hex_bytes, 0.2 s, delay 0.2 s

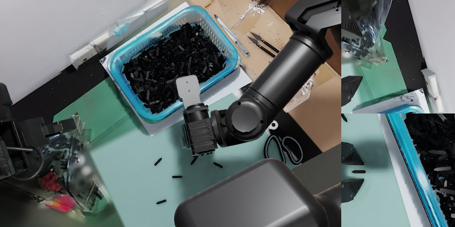R 69 997 116, 0 100 0, 98 0 22, 26. L -267 870 125, 9 97 22, 95 -15 29, 70. Camera 1010, 0 98 19, 100 0 0

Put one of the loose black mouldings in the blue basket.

7FE7F97D88038027F9CBD8008008008008008005A1
